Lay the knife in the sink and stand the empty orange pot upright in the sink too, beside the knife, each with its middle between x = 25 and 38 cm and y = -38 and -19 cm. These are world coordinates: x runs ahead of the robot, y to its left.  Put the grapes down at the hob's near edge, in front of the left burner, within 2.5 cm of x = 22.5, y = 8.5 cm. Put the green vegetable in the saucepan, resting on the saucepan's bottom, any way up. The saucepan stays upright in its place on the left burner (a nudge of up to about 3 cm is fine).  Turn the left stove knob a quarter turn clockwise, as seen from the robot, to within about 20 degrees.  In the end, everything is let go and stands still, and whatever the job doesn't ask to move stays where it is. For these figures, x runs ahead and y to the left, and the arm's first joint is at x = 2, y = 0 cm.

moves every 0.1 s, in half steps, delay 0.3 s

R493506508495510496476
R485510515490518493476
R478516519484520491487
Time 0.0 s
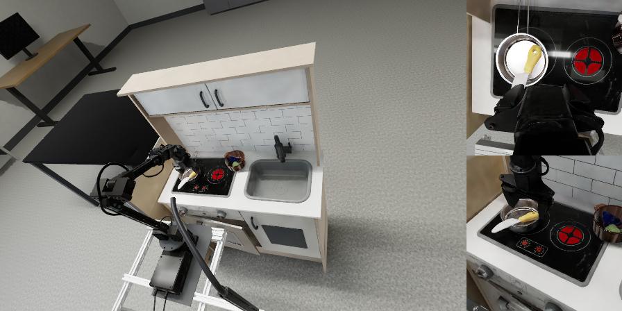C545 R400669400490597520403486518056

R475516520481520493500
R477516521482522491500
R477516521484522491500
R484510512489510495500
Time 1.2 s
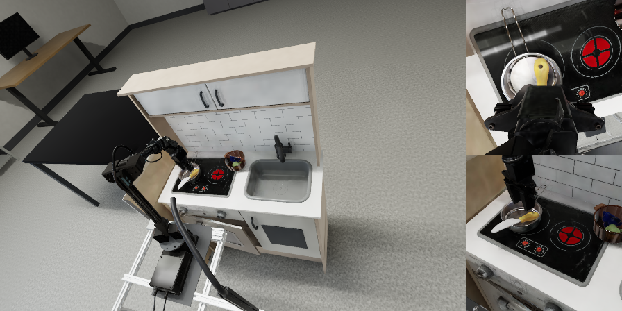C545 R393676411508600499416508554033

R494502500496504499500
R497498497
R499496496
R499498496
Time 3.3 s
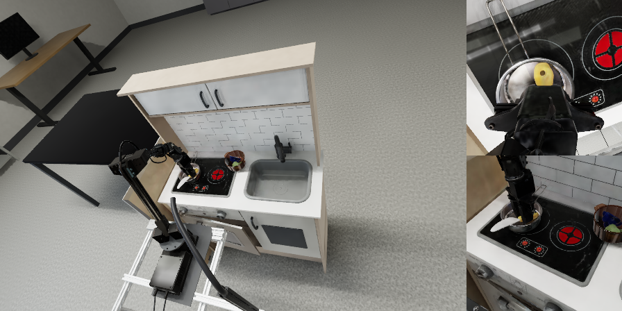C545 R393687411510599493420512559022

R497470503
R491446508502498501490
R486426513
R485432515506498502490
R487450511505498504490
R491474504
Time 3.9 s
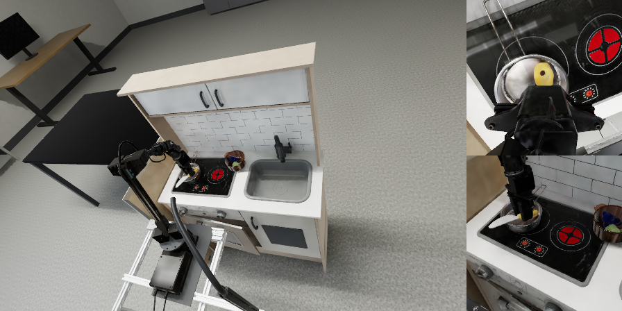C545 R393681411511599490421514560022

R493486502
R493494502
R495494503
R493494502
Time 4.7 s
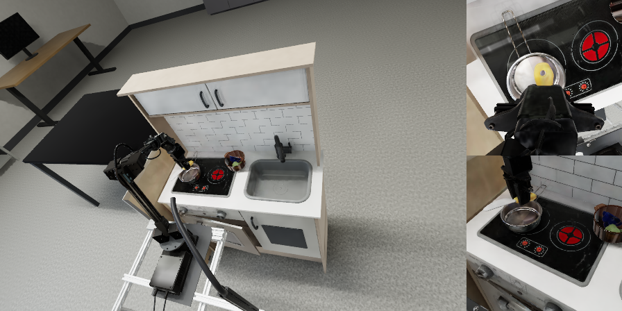C545 R392675412510599493421512559022

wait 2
R520500497502498501490
R537502494504496499490
R557502489506498500490
R577504487506498500490
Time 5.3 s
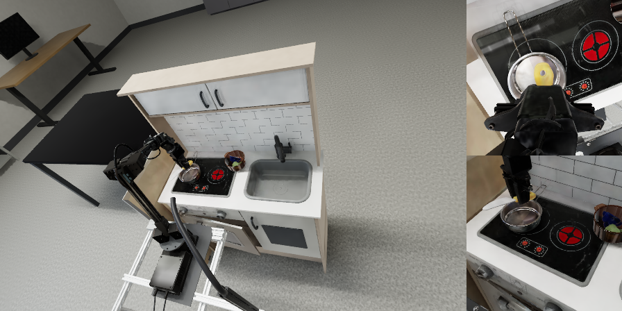C545 R391674412510599493419512557022

R575504486506498500490
R573504486506498500490
R575506484506498500490
R579506485506498500490
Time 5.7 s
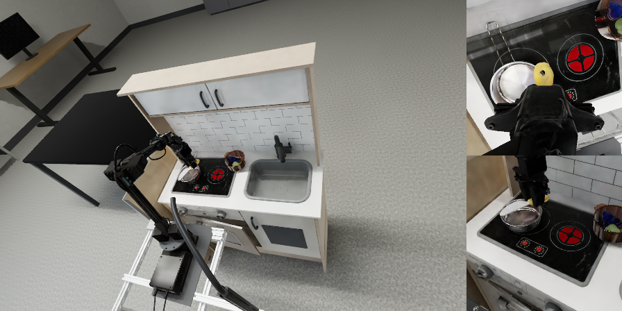C545 R403674411509600498417509554022

R553504488
R551504490504502499490
R564506487508496500490
R578506483508498500490
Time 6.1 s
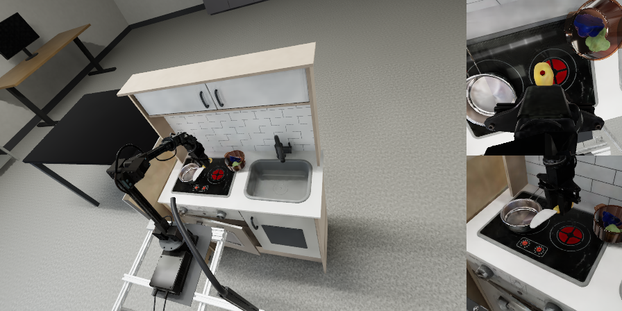C545 R417674408509600501415508552022

R556506485
R551506488504502501490
R565504490506496502490
R579506485508498500490
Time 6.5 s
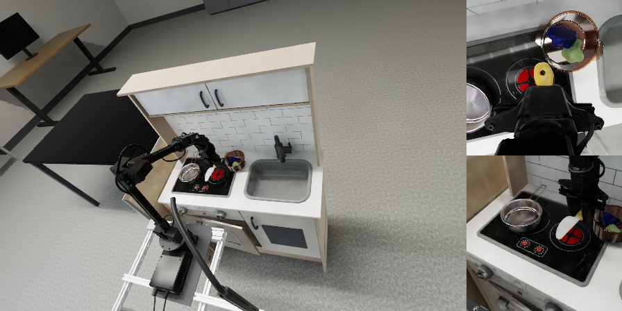C545 R428674406509599505413505550022

R557506489506502500490
R555508489504502499490
R567506490506498500490
R581506486506498500490
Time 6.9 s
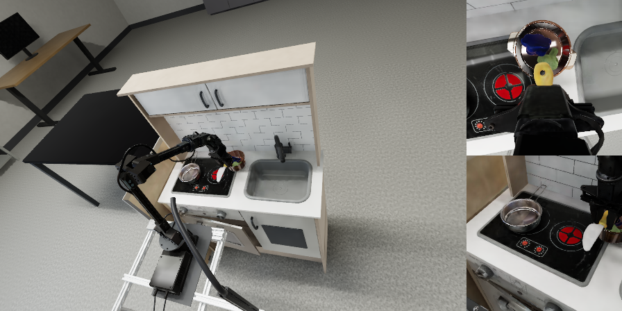C545 R439674403507599509411502546022

R558506488
R553510488504500501490
R564514487506496502490
R577518485508498500490
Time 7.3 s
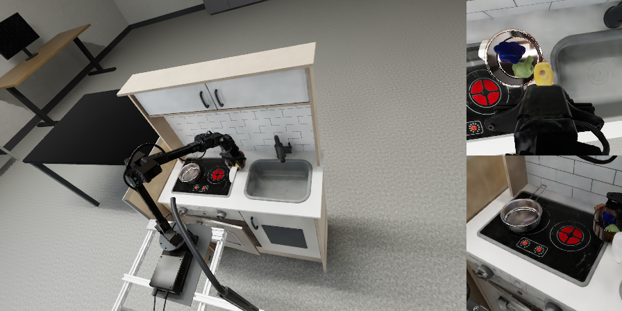C545 R451674401507599513410501543022

R554514485
R546530491502502501490
R552544492502498499490
R559558492504500501490
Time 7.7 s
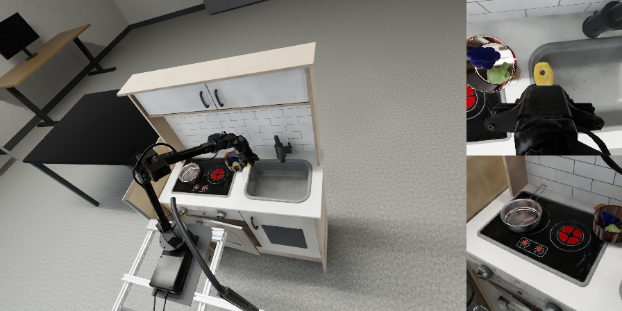C545 R462676399505598517408498539022

R539540488
R523548494
R515562500
R513570499
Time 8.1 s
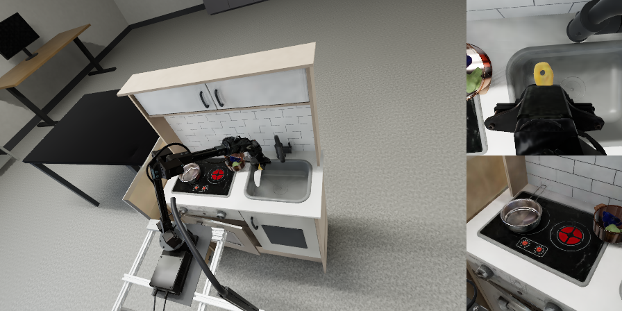C545 R469683399504598519407497537021

R507556498
R506542500
R506538500
R505538497
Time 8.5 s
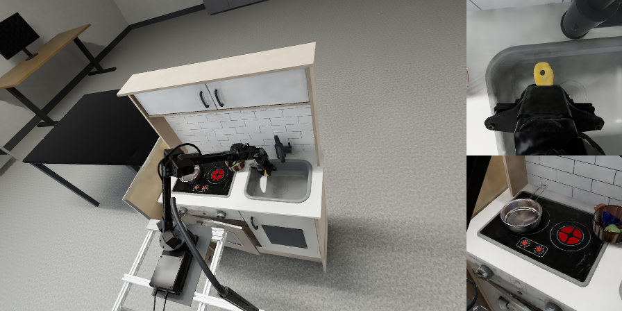C545 R472695399504598519407496537021

R505532497
R504526499
R504516499
R502514499
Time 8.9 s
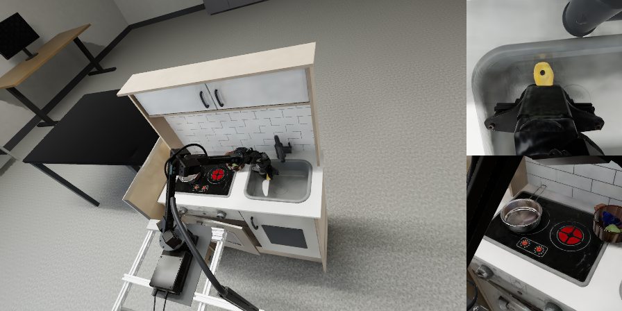C545 R472700399504598519407496537021

R505516497
R503522497
R503522497
R503516497
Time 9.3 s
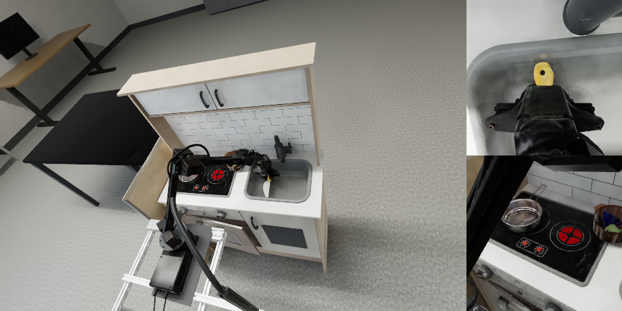C545 R473702400504598520407496537021

R504508499501500498515
R504506499501500498515
R504506499501502498513
R502504499
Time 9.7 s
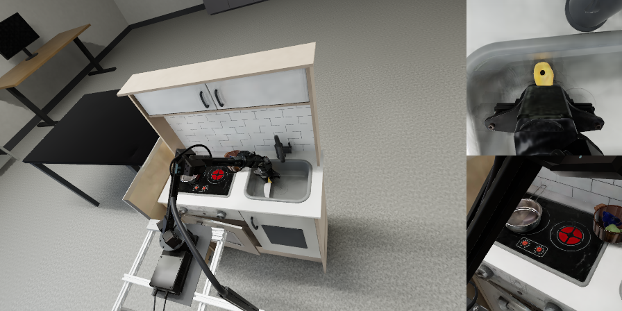C545 R473705399504598520407496537023

R503504497
R501506496
R501504498
hold
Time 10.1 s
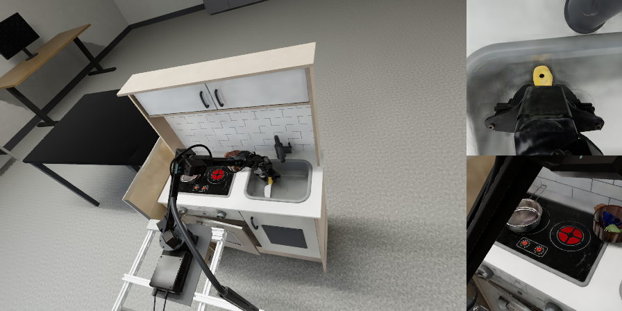C545 R473705400505598520407497537035

hold
hold
hold
R499480498
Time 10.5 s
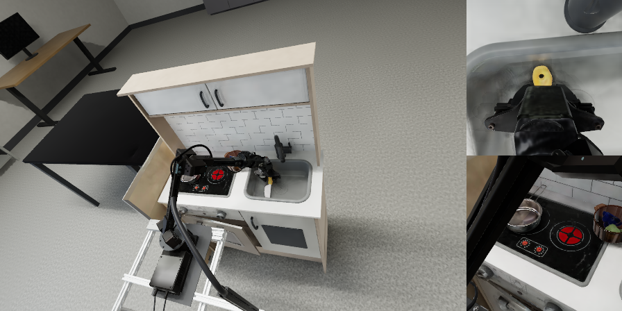C545 R473705400505598520407497537035

R497462497
R493430496498498499500
R488400497
R477390500
R467390505498498499500
R449418517496484501510
R439444530496470499510
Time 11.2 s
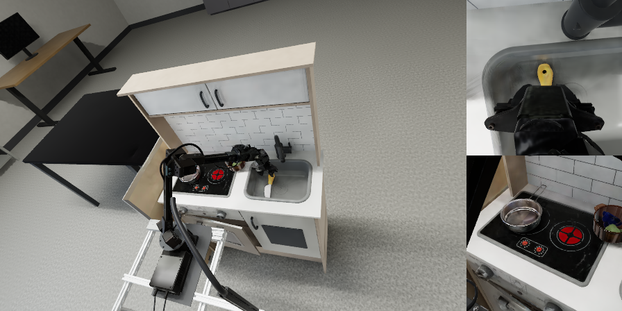C545 R472689399505598521408497538035

R432474534494466500506
R430490534494466500500
R439498530496470501500
R447500524496474499500
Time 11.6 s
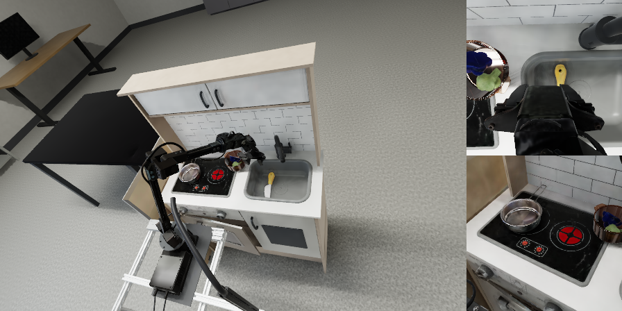C545 R461677405502598520404497526045

R453502520496478499500
R460502517496480499500
R466502515496484499500
R474502511496486499500
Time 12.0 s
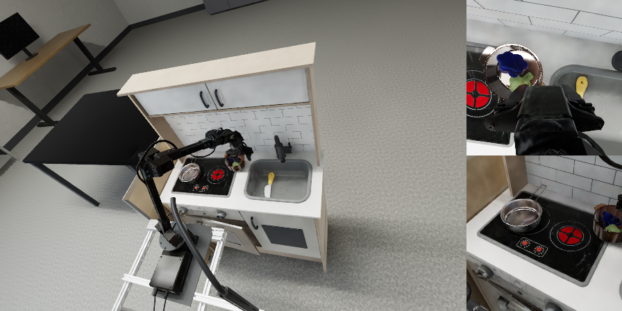C545 R451677410498598518401496512045

R482502505496490499500
R487500502496492499500
R487502502496492499500
R484502504498490499500
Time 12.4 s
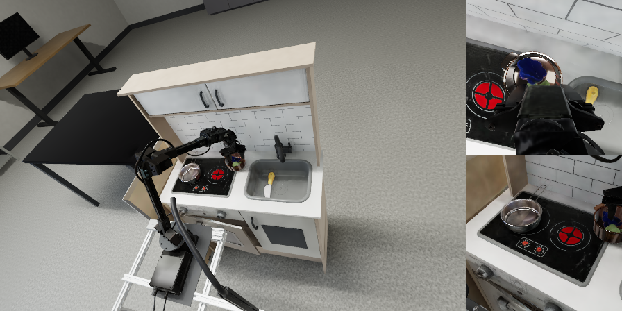C545 R445677414497598518400496502045

R484502504496490499500
R484502504496492499500
R486500504498494499500
R494498500
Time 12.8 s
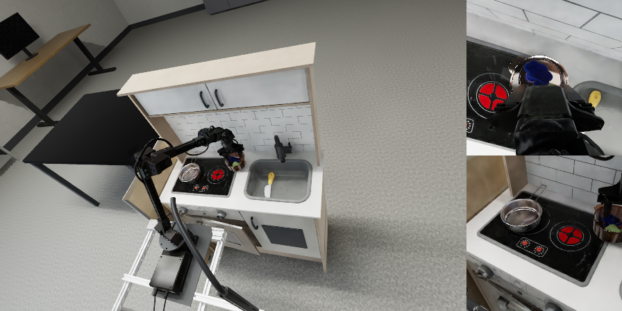C545 R443678415496598517400496498045

hold
hold
R497502497
hold
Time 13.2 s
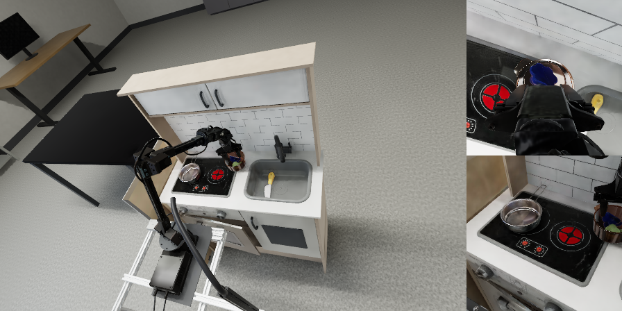C545 R441678415496599517400497496045

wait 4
R502514501
R501526504
R500534508
R500540508
R498538506
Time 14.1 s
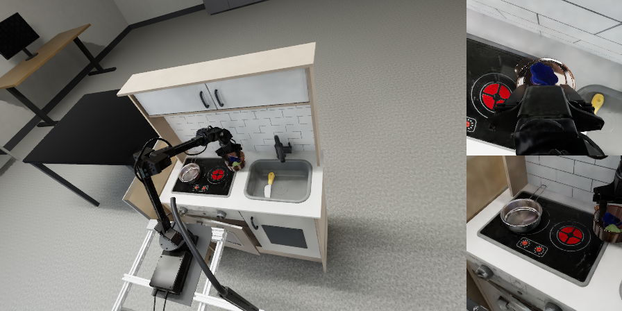C545 R441678416497599517400497496045

R498528506
R498520506
R498514506
R499510504502502501460
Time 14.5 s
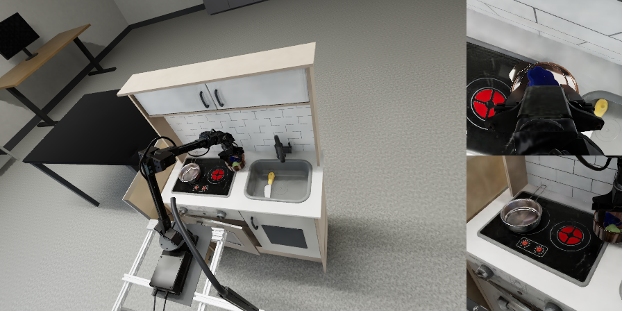C545 R441685417497599516400498495045

R501506502502502501460
R499504502502500501462
R501502502502502501462
R501502502501502502462
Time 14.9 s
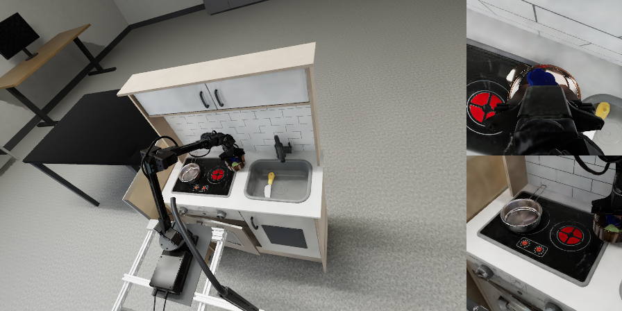C545 R441687417497599516400498495038

R501488498
R504472495
R506446493502502499490
R509430490
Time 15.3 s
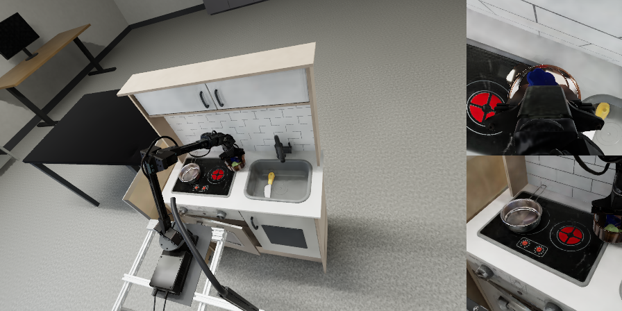C545 R441687417497599516400498495038

R512432493
R514448496503504497490
R509472498
R506484500
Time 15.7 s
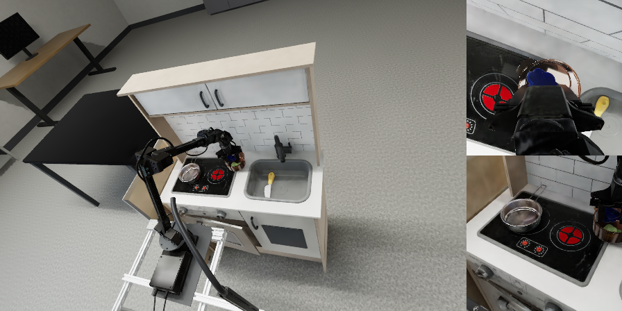C545 R440678415495599515400496495038

R507490498
R507490498
R507490498
R508492500
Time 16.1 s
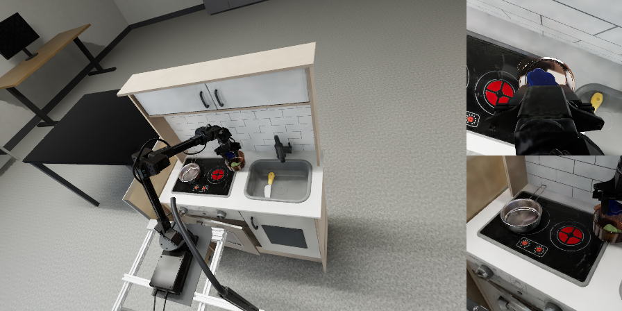C545 R441676415495599516400496494038

R506492500
R502496499
hold
hold
hold
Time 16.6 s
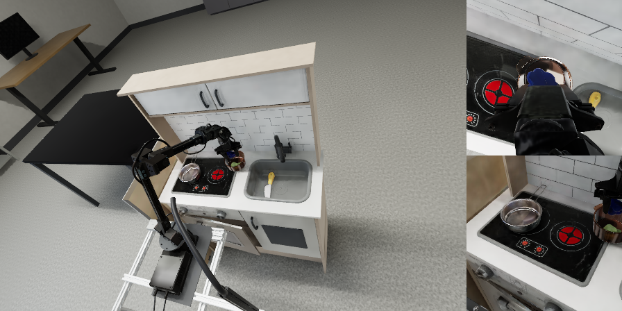C545 R441675415496599516400497495038

R483500493
R465500486500502500490
R445500476500504500490
R433502474
R433502474501500498490
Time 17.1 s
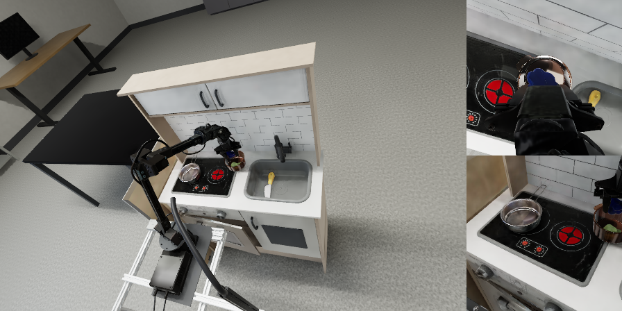C545 R440674414496599516400497497038

R435502473
R431502472500500500490
R427502471502502501490
R450502479
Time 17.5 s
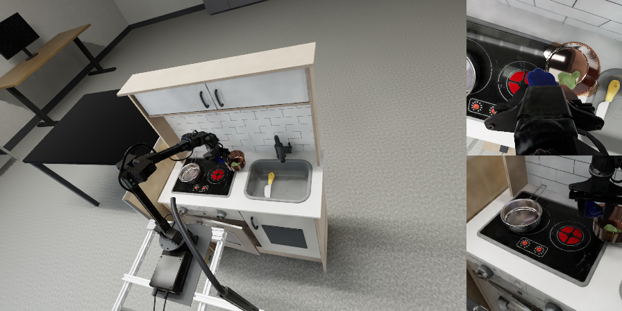C545 R427674408497599516400497501038

R450502479
R441502475501502498490
R428504469
R449502481
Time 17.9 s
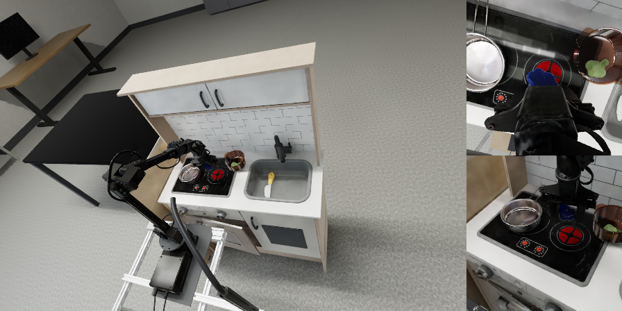C545 R417673403498599516400497503038

R451502482502500501490
R439504474
R426502468500498500490
R450502477
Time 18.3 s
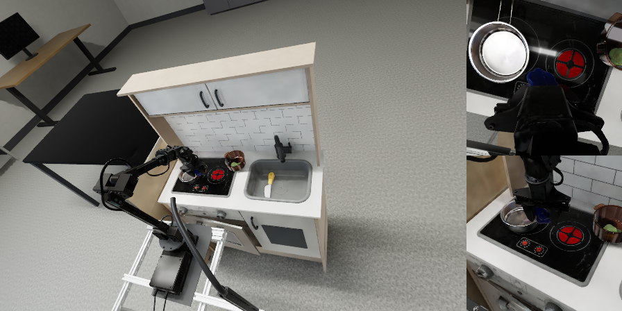C545 R406673398498599516400497507038

R452512480500496500490
R445524476500502500490
R439526474
R458518480
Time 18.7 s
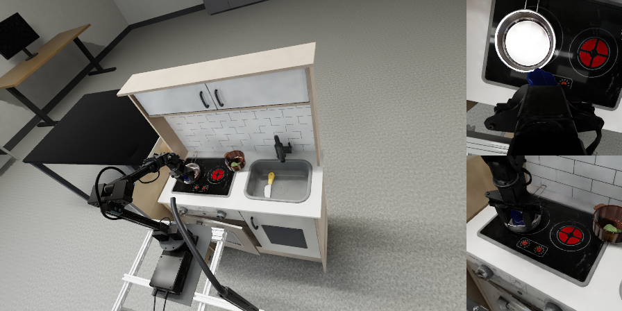C545 R396674394499599516400497508038

R479526488
R488532497
R493536494
R494532492
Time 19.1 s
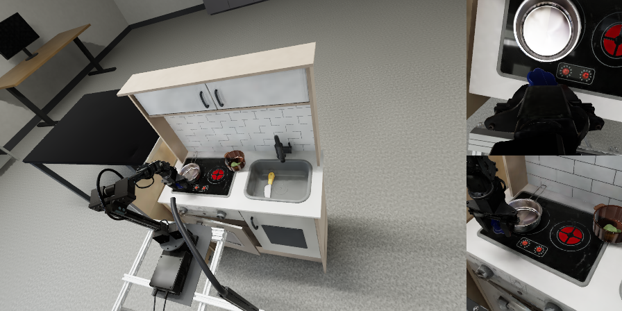C545 R387677391499598518400497508038

R493526494496498499490
R495518494
R495518494
R497520495
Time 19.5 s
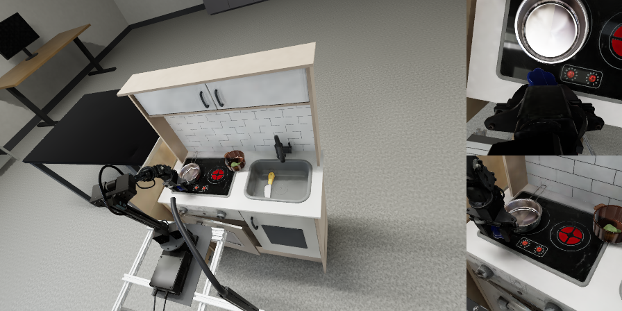C545 R386682391499598518400497509038

R497522495
R497520495
R497516495
R497512495498498499516
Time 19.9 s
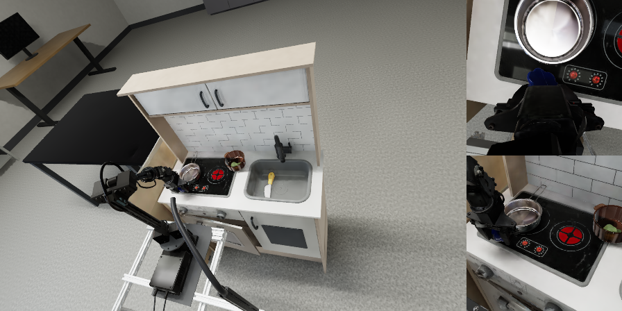C545 R386685391499598518400497508038

R497506495498498499517
R497506495498498501514
R497506495
R499504496
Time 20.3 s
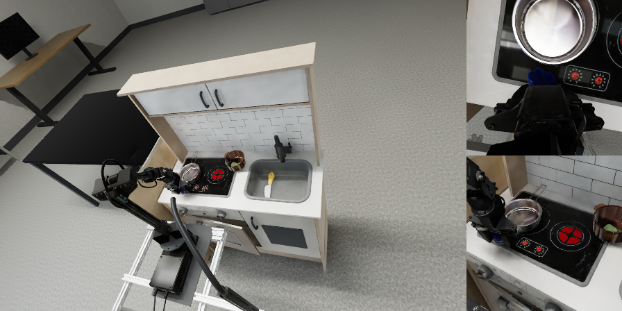C545 R386686391499598518400498508045

R499504498
hold
hold
hold
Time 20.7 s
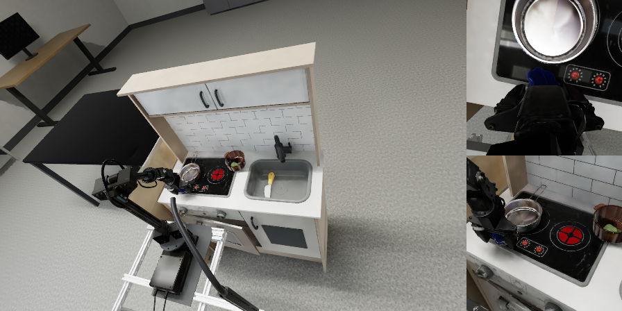C545 R386687390499599517400498508053

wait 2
R499482496
R499462496
R509434498502502501480
R518412501501504502481
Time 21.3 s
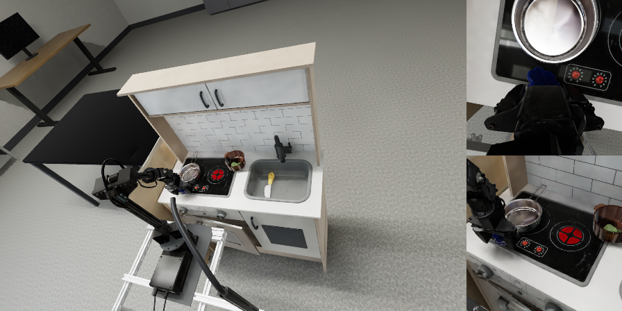C545 R386687390499599516400498508053

R540436520499506504489
R561472534493510502500
R572494533485514502500
R546498522489510501500
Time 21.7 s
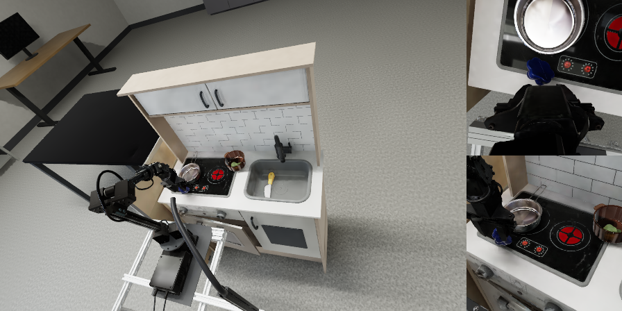C545 R389674389498599515400497507035

R548500520491508502500
R559502525487508502500
R572504531485512502500
R546502520489508501500
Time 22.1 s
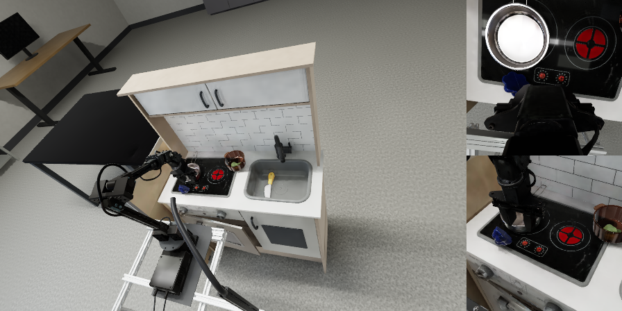C545 R399674394498600508401497513034

R546500520491508502500
R559500527487506502500
R574504532485510502500
R550502521489508501500
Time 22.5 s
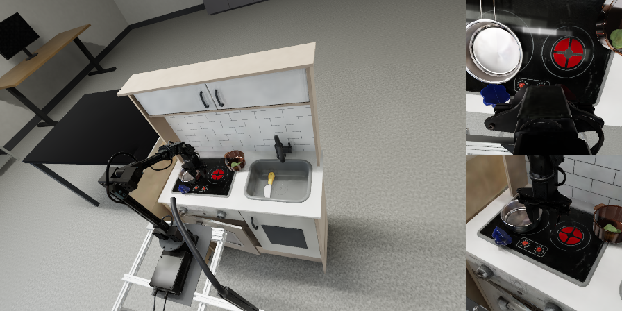C545 R410675399497600499402497517034

R548502520492506500500
R559500525487506501500
R573502529485508500500
R551502517490506499500
